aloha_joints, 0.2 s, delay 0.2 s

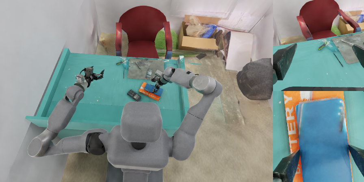R joints 67 67 -125 89 97 -23 -31, 545 -112 42, 12 28 -95, 93 -38 0, 80. L joints 79 -16 -63 -125 -85 34 -10, 537 329 295, 92 -25 -28, -27 -96 -2, 88. Camera -179 17 1212, 51 2 -86, 7 -100 2
[1.379, -0.276, -1.108, -2.178, -1.482, 0.599, -0.177, 1.00, 1.167, 1.176, -2.188, 1.549, 1.690, -0.403, -0.544, 0.91]

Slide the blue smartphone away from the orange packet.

[1.379, -0.276, -1.108, -2.178, -1.482, 0.599, -0.177, 1.00, 1.265, 1.064, -2.259, 1.713, 2.030, -0.508, -0.213, 0.73]
